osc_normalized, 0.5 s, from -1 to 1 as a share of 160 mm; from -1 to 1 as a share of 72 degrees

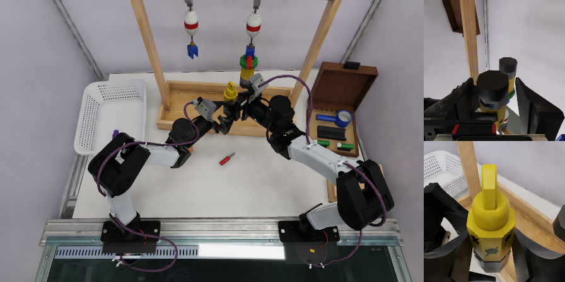R 373 -42 263, 70 71 1, 71 -70 -1, 44. L 370 -35 211, 63 -74 21, 76 65 0, 68. Camera -180 3 948, 50 2 -87, 0 -100 -2

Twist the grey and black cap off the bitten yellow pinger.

[-0.001, 0.000, -0.005, -0.001, 0.001, 0.001, 0.33, 0.000, -0.001, -0.003, 0.002, 0.002, -0.007, 0.27]
